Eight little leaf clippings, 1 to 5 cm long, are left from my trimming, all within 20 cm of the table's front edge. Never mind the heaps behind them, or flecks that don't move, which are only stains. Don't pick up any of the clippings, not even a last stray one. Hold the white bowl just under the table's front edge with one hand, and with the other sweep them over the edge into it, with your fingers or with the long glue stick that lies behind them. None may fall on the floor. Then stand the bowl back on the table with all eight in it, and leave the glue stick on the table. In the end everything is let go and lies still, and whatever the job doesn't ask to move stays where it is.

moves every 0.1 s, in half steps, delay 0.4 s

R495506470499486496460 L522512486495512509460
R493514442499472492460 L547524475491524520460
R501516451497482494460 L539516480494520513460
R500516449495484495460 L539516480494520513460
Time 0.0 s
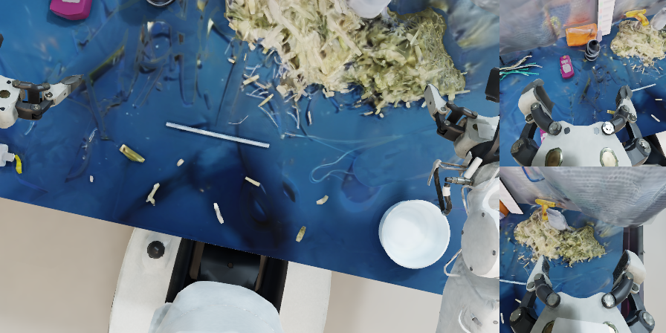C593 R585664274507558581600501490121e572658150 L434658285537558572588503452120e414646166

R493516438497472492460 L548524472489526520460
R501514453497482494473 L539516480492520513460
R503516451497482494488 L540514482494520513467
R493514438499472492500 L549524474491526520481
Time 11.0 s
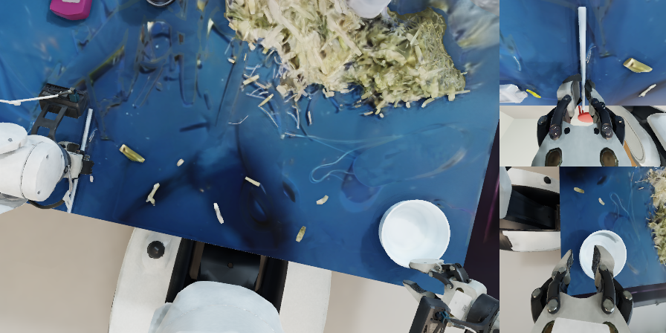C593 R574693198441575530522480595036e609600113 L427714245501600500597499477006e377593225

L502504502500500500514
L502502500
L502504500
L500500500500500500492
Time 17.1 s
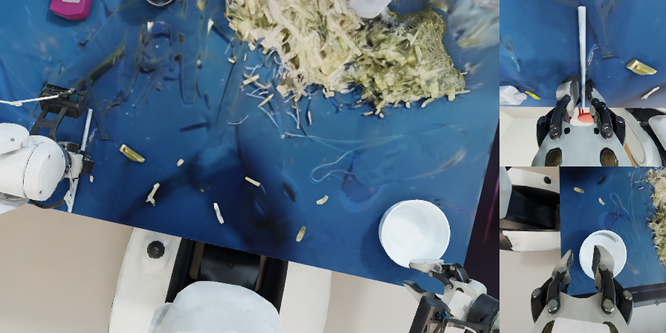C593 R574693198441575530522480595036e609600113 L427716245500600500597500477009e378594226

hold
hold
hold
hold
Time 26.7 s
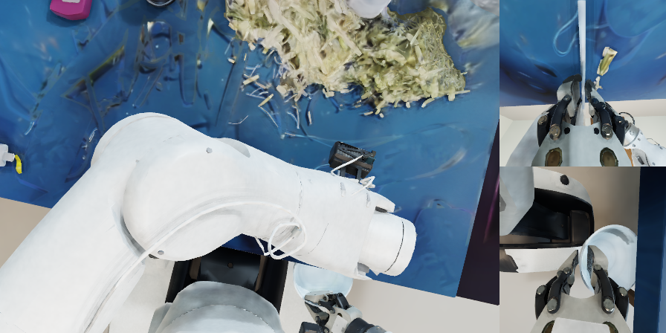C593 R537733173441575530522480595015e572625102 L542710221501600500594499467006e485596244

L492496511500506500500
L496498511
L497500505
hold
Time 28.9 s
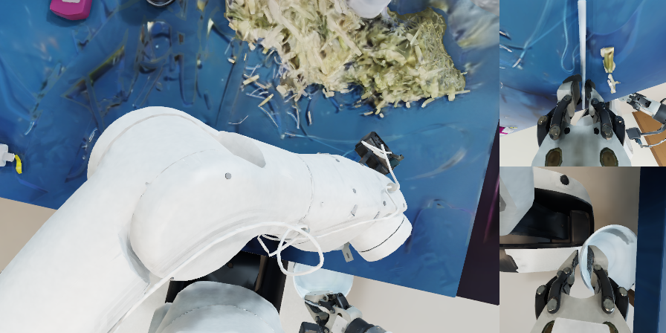C593 R537733173441575530522480595015e572625102 L541709229501600499560498420006e488588243

L502502514502536500500
L502502514502536502500e491514507
L504502514500534500500e487520510
L507502505496532499500
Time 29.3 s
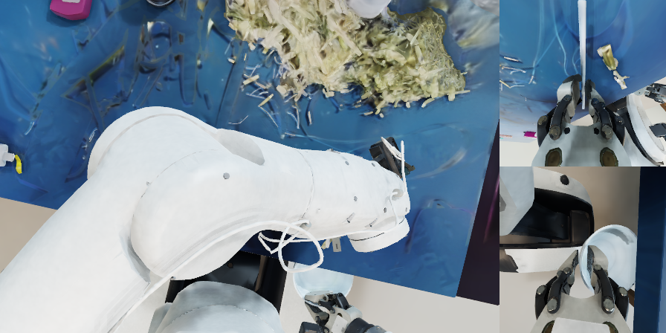C593 R537733173441575530522480595015e572625102 L541709232501600499536498407006e487589243

L505502507500534500500
L502502514502536502500e493516505
L502504514500536500500e485524510
L507506507496532499500
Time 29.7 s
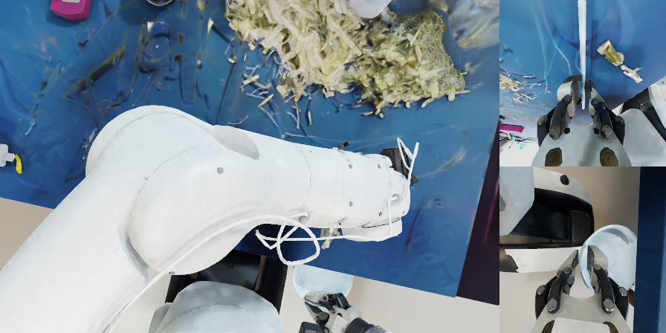C593 R537733173441575530522480595015e572625102 L541709235500600499513499401006e487590244

L505512505498526500500
L503518508502520500500
L502518502500516500500e484538504
L502514498500508500500e477544510
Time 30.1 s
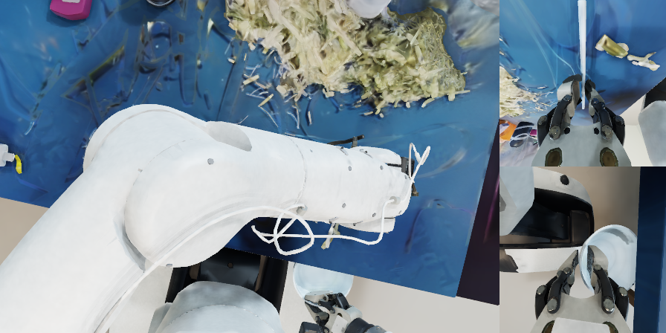C593 R537733173441575530522480595015e572625102 L542710238500600499483499402006e486593244

L504514489
L505510491
L504506497
L502506498e484528502
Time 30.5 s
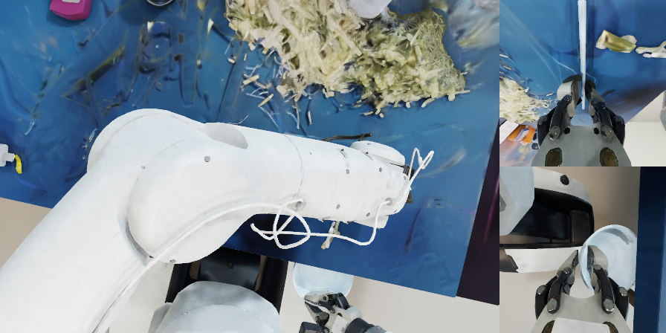C593 R537733173441575530522480595015e572625102 L542713240500600500471500404006e485596244

L502506498500500500514e481534505
L505506491496496499505
L505504493
L502504498
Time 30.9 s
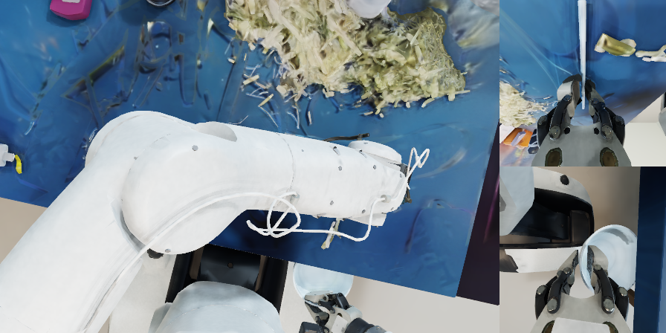C593 R537733173441575530522480595015e572625102 L542715240500600500471500404006e483600245

L502504500
Le486526500
Le486524500
L503502491
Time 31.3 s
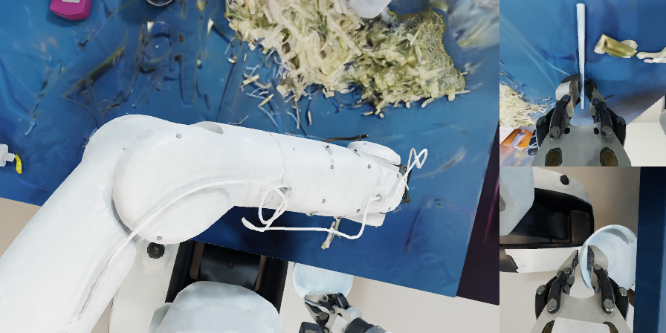C593 R537733173441575530522480595015e572625102 L542716239500600500472500404011e481604245

L503502493
L501502494
L501502494
L501502494
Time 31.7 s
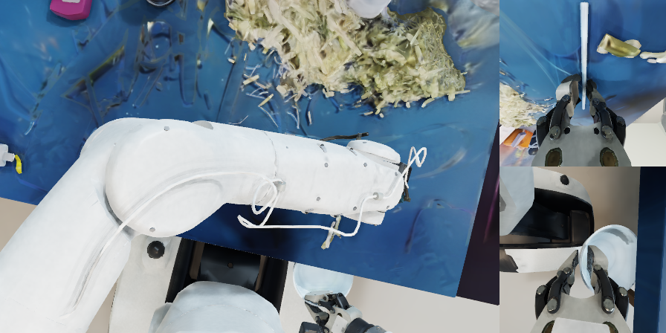C593 R537733173441575530522480595015e572625102 L542716240500600500472500404010e479606246

L501502494
L501502494
L501502494
L501502494
L501502494
L501502496
L501502496
L501498494
L501494494
L501496494500500500495
L502496502500500500495
L500498502500500500495e488518500
L500498502500500500495e486522500
L501500494498498500505
L503498495500498500505
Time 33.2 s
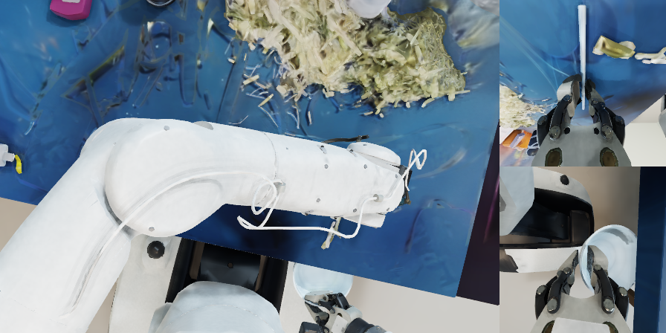C593 R537733173441575530522480595015e572625102 L542716238500600499472499404006e479607246

hold
hold
hold
hold
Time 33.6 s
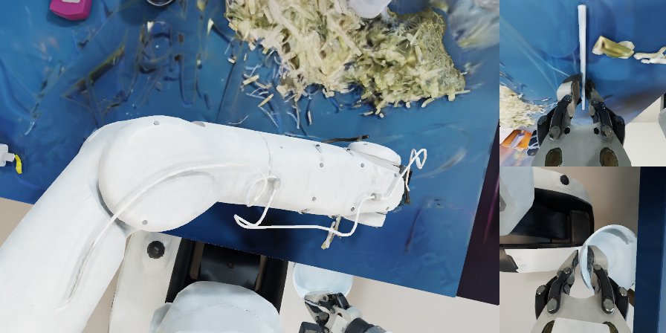C593 R537733173441575530522480595015e572625102 L543715238500600499472499404008e477609246

L497500490
L495500479
L493500467
L492500461
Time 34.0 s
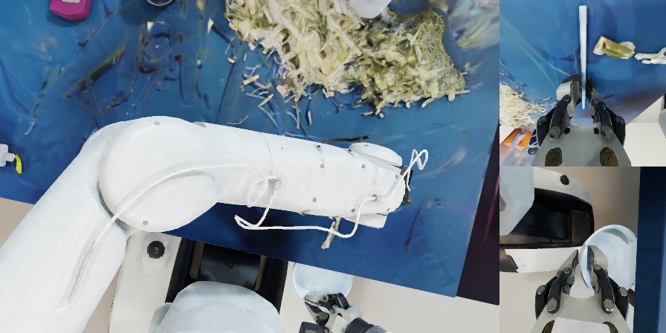C593 R537733173441575530522480595015e572625102 L543715239500600500472500404008e478609246

L490502459e486520500
L488502459e484524498
L491502453
L491500455
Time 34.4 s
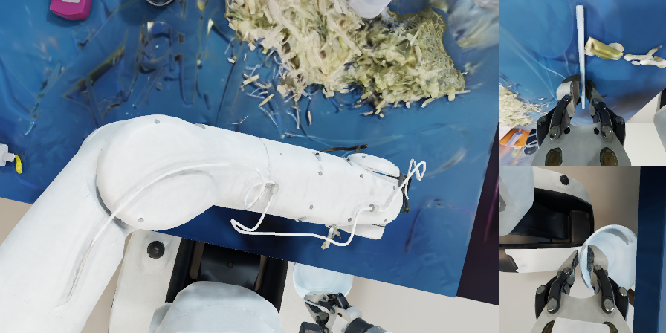C593 R537733173441575530522480595015e572625102 L542715234500600500473500404008e477609246

L489500457
L487502457
L487502457e489522494
L487502455e489526492
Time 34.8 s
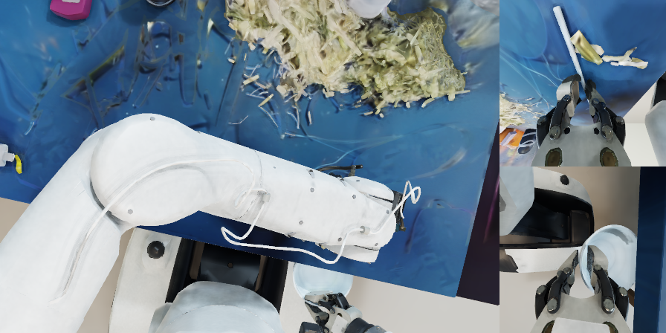C593 R537733173441575530522480595015e572625102 L540715226500600500473500404008e475612245

L486504450
L486504451
L485504454
L485504452498504502500
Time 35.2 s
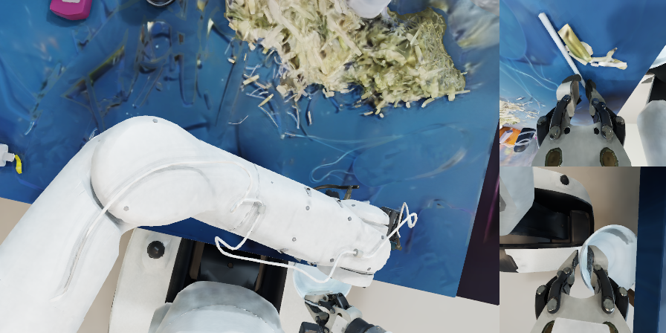C593 R537733173441575530522480595015e572625102 L538715218500600501472501404008e474615245

L485504456498518502500
L486506460498530502500e501510492
L485506468498532502500e501510494
L485504466496532503500
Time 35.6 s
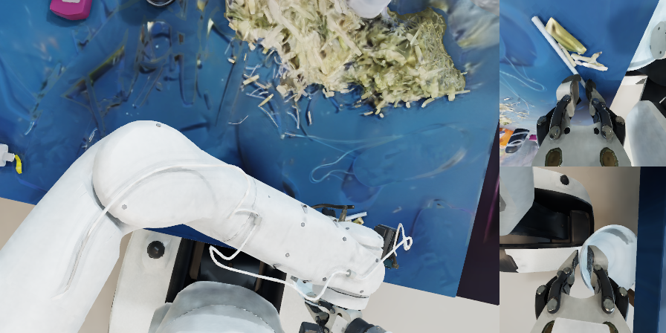C593 R537733173441575530522480595015e572625102 L537715210501600500473500404009e474617243

L487506470498534502500
L500500500500500500500
L500500500500500500500
L498502502500508500500
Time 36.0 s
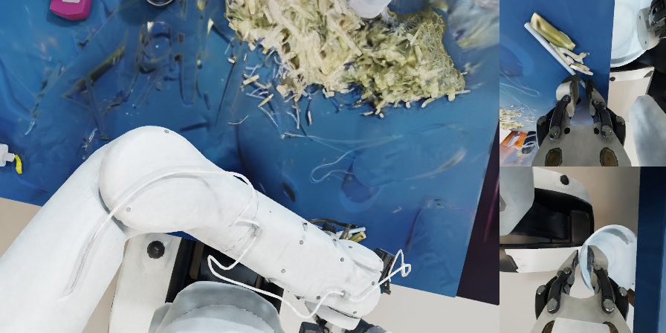C593 R537733173441575530522480595015e572625102 L536714205500600500457500410009e475618242

L500502498500506500500
hold
hold
hold
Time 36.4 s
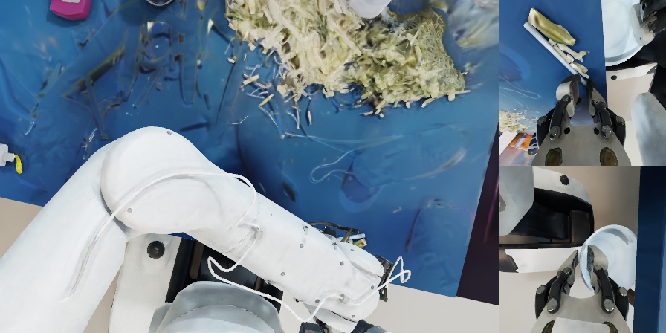C593 R537733173441575530522480595015e572625102 L535715204500600499450500413009e475618242

L504496497502494498500e495510497
L511488492503476495500e478536489
L510480486501450494500e456568476
L500478484495428495500e438586463
L480482487492420499500e432588454
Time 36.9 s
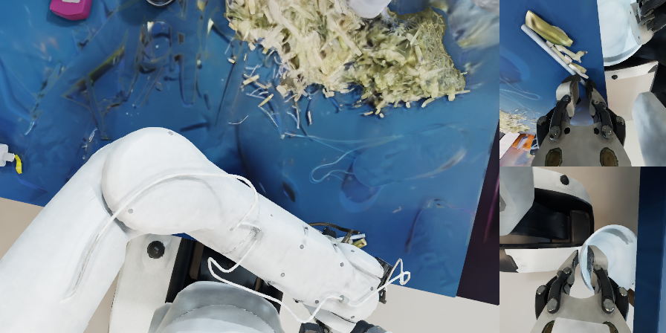C593 R537733173441575530522480595015e572625102 L536715205501600501451501413009e474620241

L468490487488428504500e438572453
L472496486489452506500e458546466
L487498492492480503500e481520485
L499498496498494500500
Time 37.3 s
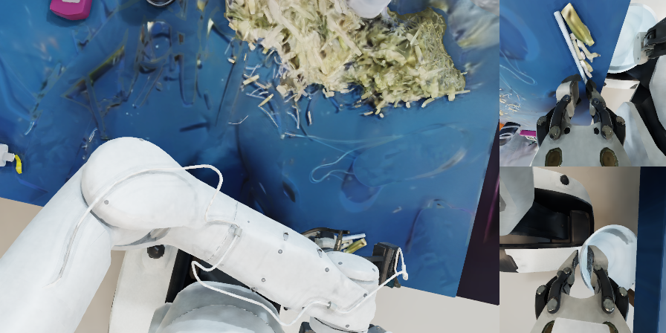C593 R537733173441575530522480595015e572625102 L535710205503600504495505400009e466631237

hold
hold
hold
hold
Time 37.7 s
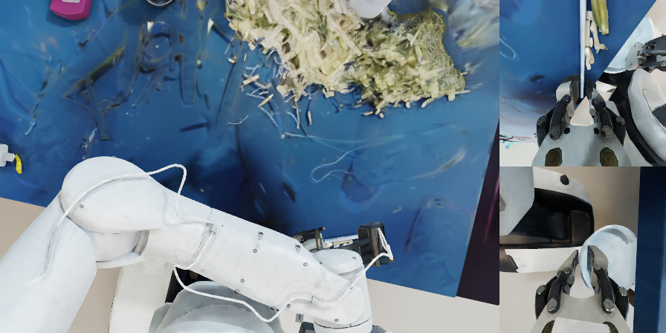C593 R537733173441575530522480595015e572625102 L532710203500600500516500401009e460638232

R502500500 L500510502500502500505
L501516504500506500505
R502500498 L499516504e507484517
R504500497 L498514500e512478523
R504500499 L500512510
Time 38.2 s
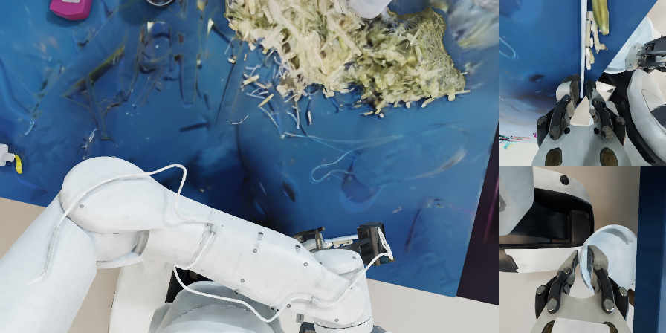C593 R537733173441575530522480595015e572625102 L532710203500600500516500401010e460638232

R506502497 L499510504
R506502497 L500510500
R506500499 L502510500e515478518
L500508498e517472522
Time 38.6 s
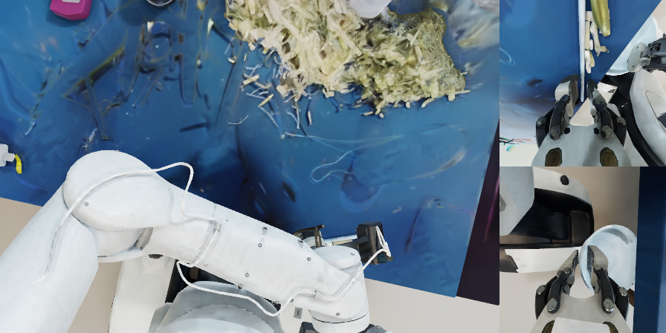C593 R537733173441575530522480595015e572625102 L532713204500600500514500401013e461636234

L500506510
L499504504
hold
hold
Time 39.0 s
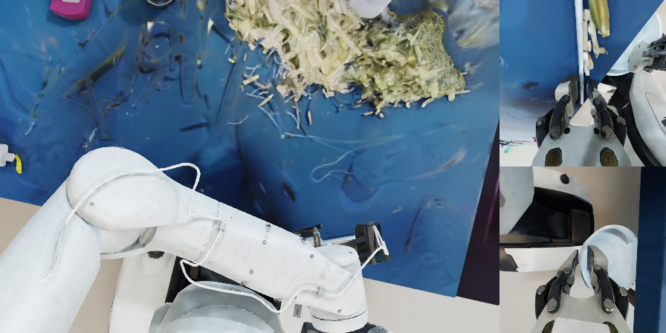C593 R538733173441575530522480595015e573625102 L532715203500600499514499401013e463634235

hold
L502500502500496500495
L500500502500492500495
L500500500498494500495
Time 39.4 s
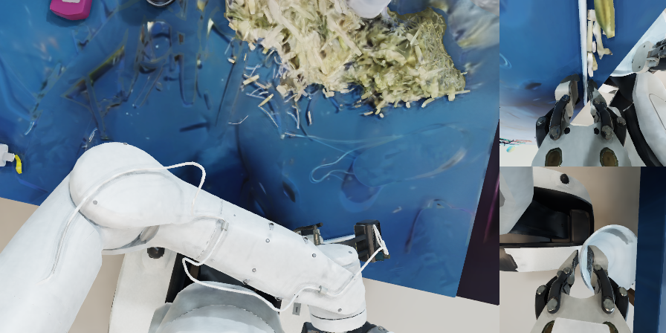C593 R538733173441575530522480595015e573625102 L532716204500600500514500401013e463633236

L502500498498498498495e503492506
L500500500500500498495e503492508
L499500506
L498500498500508500500
L497500490500516500500
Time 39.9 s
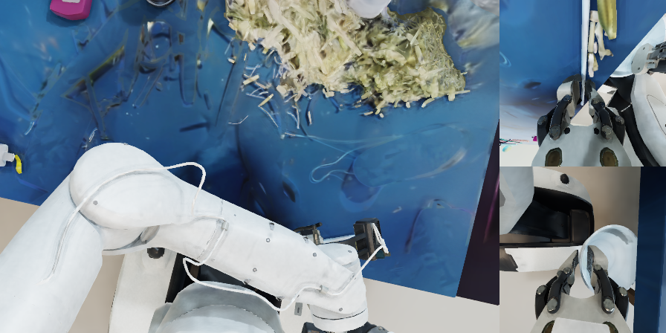C593 R538733173441575530522480595015e573625102 L532716204500600499517499401006e464633236

L497502490500520500505
L497502490500522500500e520476513
L497500490500520502500e522472515
L495502493502522502500
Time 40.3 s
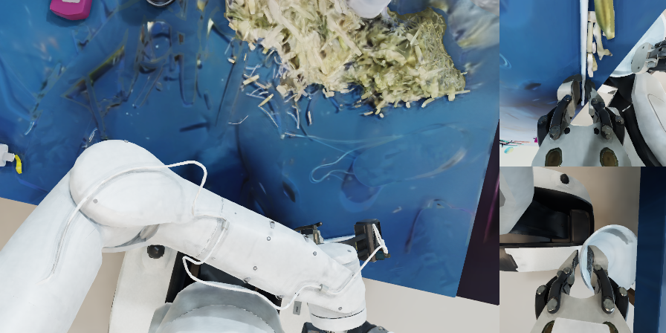C593 R538733173441575530522480595015e573625102 L532716203501600499512499401005e464631238

L497502490500522500500
L497502490500522500500
L496502488500522500500
L496500486500522500500
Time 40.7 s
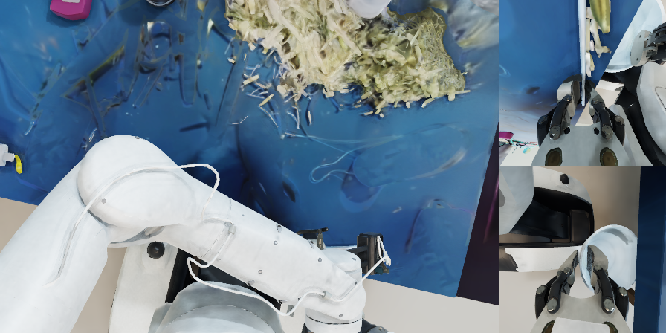C593 R538733173441575530522480595015e573625102 L531716201500600499499499400005e467629239

L496502484500520500500e519480505
L497502482500520500500e521480505
L495500483502522500500
L495502479500522500500
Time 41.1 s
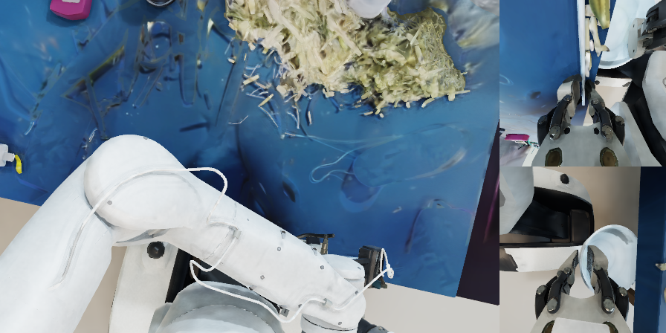C593 R538733173441575530522480595015e573625102 L531716200500600499483499401005e469627239

L496500484500514500500
L497500494500506500500
L499486508
L501472518500500500500
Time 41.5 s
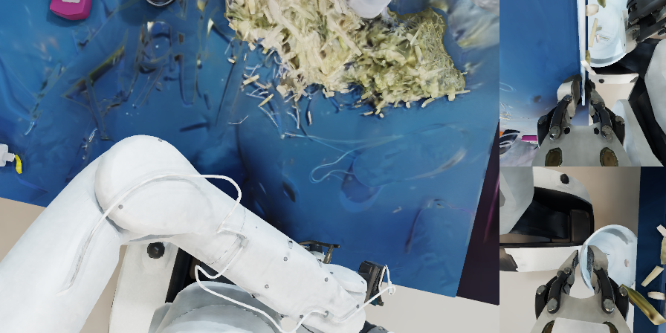C593 R538733173441575530522480595015e573625102 L531716196500600499467499406005e472624239

L503476534500496500500
L504486540
L502492538500496500500
L501496522
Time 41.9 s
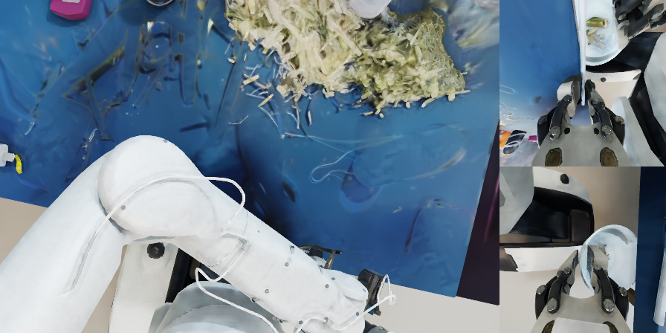C593 R538733173441575530522480595015e573625102 L531713196500600500465499406006e472623240

L501498518
L501498518e502482512
L501498522500496498500e502480512
L501498520
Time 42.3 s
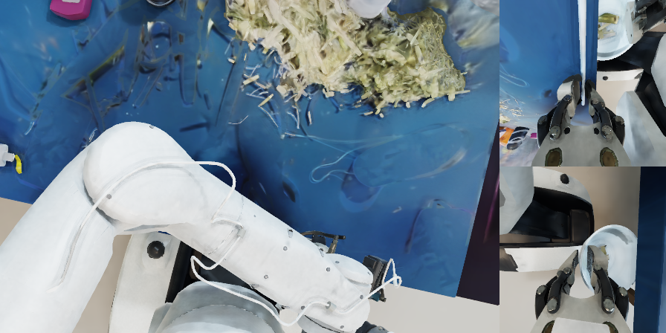C593 R538733173441575530522480595015e573625102 L531711203500600500467500406006e470621243

L498498514
L498498512
L500498514
L502498514
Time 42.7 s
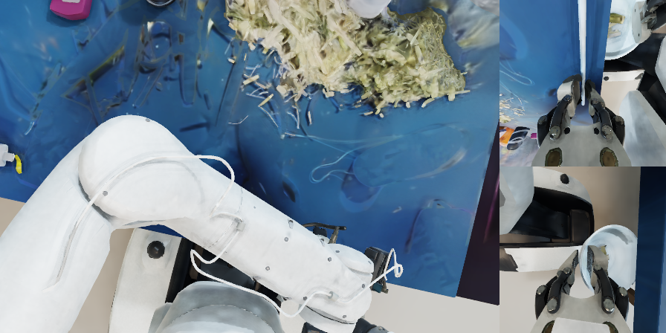C593 R538733173441575530522480595015e573625102 L532711205500600499468500405006e470619245

L502498510
L501500504
hold
hold
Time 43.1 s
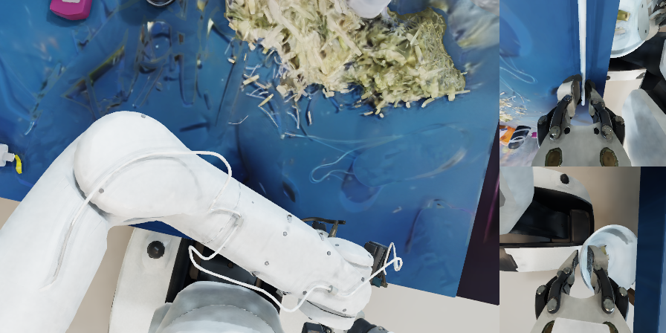C593 R538733173441575530522480595015e573625102 L531710208500600500468500405006e470618246

hold
hold
hold
hold
hold
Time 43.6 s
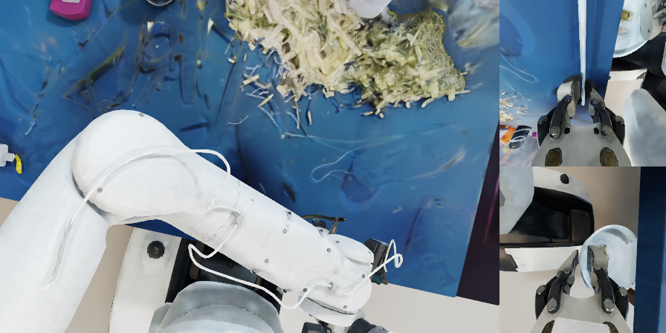C593 R538733173441575530522480595015e573625102 L532710208500600500468500405006e469618246

R512500476 L487502522500496502500
R523500452 L476504542500494502500
R530504435 L473506551
R530504435 L476508544500496498500
R533486440 L478512540500494498500
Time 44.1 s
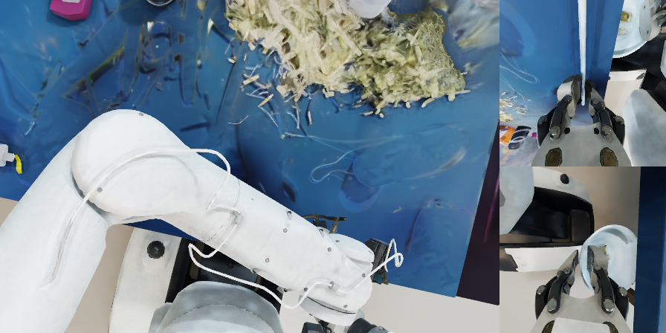C593 R538733173441575530522479595015e573624101 L531710209500600499468499405006e469617246

R534468446 L479514538
R525448468 L487514520e493494505
R520434485 L495512509
R513442494e514444488 L498508502
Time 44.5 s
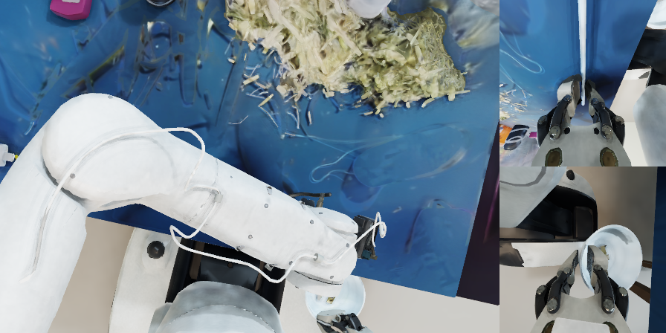C593 R545732160441575530522479595015e576616098 L526712219500600499473499404006e463616250

R513444492 L500506500
R515436492 L500506498
R513442492 L499506496
R516444502 L499504496500500500522
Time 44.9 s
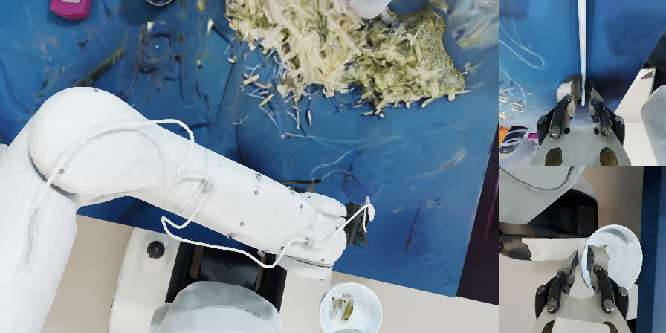C593 R549720156441575530522479595015e578605095 L524714222500600499473500404006e461615251

R522440511e472462488 L500504498500500502522
R520450511e459478486 L502502498500500500514
R527476532
R533492554
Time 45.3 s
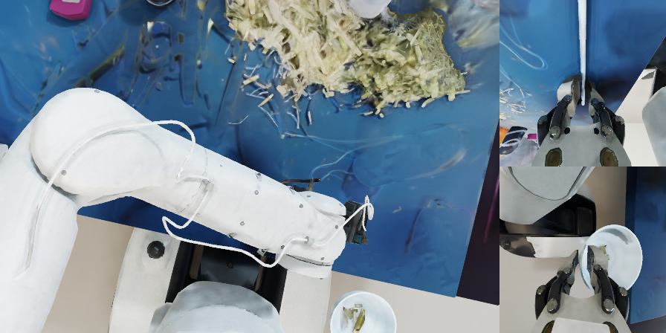C593 R552710156441575530522480595015e579596093 L524715222500600499474500404009e461616251

R532496564 L498500498
R532498566e505556509 L498496498
R533500570e510560515 L500492500
R533500570 L500492500
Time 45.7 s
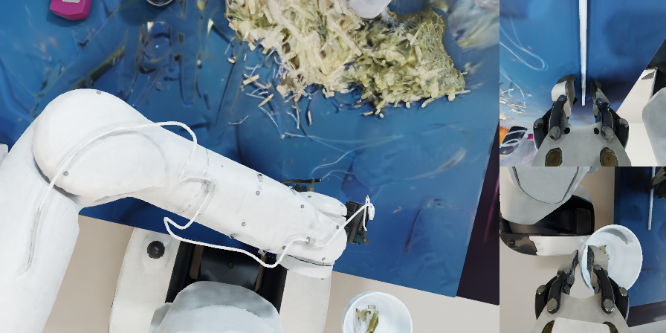C593 R556702160440575529522481596015e576594092 L525715222500600500474500404026e461616251

R532500566 L499470506
R535502568 L497450509500496500500
R534502566e552532535 L500446512
R532500566e561522539 L486456528501492496500
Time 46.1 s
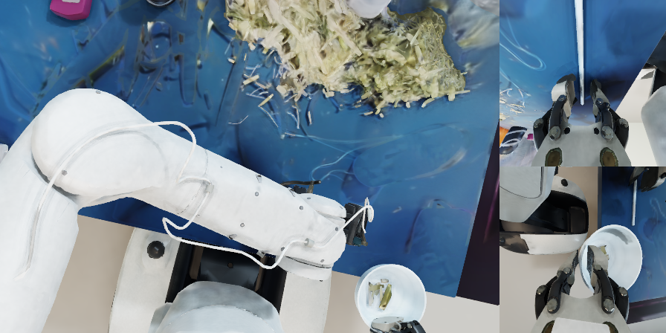C593 R563701174440575529522481596015e581605096 L524715222500600499473500404026e460615251

R532502564 L472462545503486493500
R530502562 L469468549503484495500
R522510551e547514539 L469470547503484495500e453466521
R516518540e550502539 L465470552503482493500e444464519
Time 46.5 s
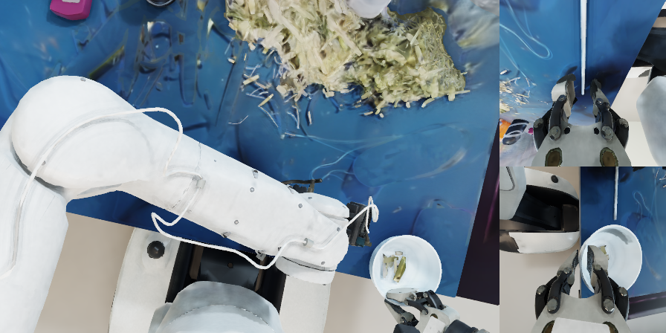C593 R569701186441575530523480595015e588612101 L523707223500600499475500403026e458611254

R512522526 L463474552503484495500
R507516517 L463474552503482495500
R503512508e529484518 L466470554503482493500
R502510502e535472517 L467472552503484493500
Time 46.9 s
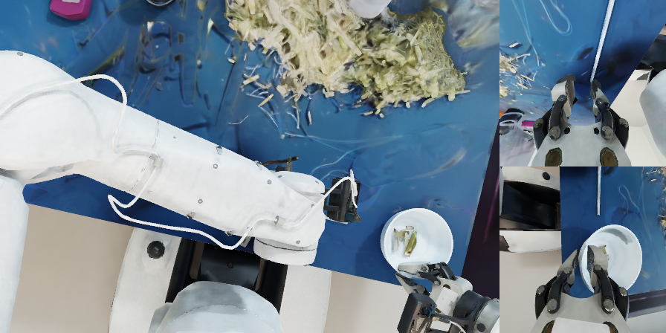C593 R574703198441575530522480595015e598617109 L515700234504600502489503401026e446605258

R501512492 L467472552503482493500
R499512494 L464472554503482493500
R500508498e522480513 L467474552503484495500
R502508498e529474518 L484484527502490498500
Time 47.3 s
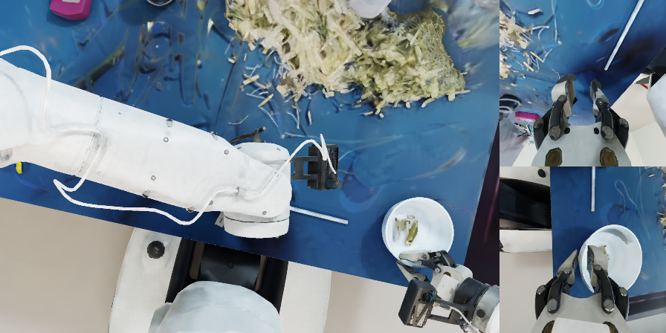C593 R575705201441575530522479595015e603616114 L507695244507600505501505400026e434600260

R501510492 L499492508
R501510492 L502496502
R501510492 L502496502
R501508494498500500522e518482513 L502496502
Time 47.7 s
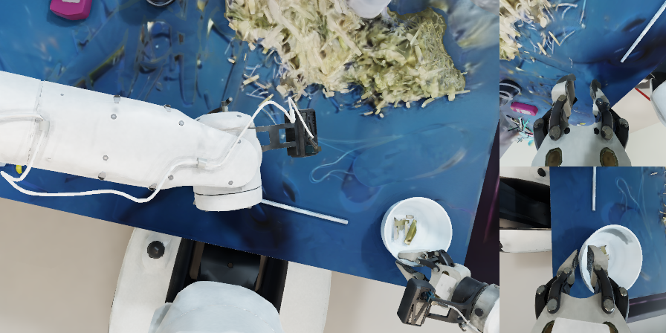C593 R575706201441574531523479595015e607613115 L501692253509599507511506401026e425597259

R501506494498500500522e522476515 L502496502
R503504491498500498517
R501500494
R501472496
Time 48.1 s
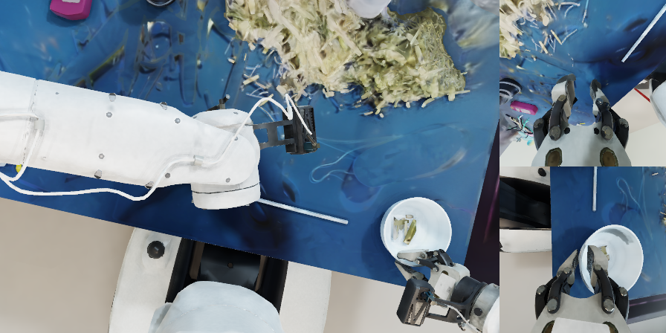C593 R575706201440574531523478595018e609611117 L501691253509599507512506401026e424597259

R501448494e504458487
R511440504e507456493
R520448511
R521458515
